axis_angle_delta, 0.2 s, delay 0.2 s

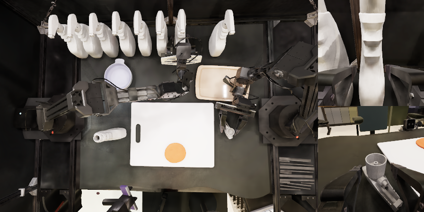R -46 -245 39, -97 23 -8, 23 97 3, 47. L 321 -44 108, 98 3 -21, 3 -100 1, 49. Camera 2 -16 856, 7 7 -100, 1 -100 -7

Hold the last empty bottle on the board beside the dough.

right position: -0.3 -0.1 -0.1; rotation: -0.83 -0.37 0.43 0.5; gripper: 4.2
left position: -5.9 0.4 1.5; rotation: 0.92 0.39 0.00 1.4; gripper: 5.8
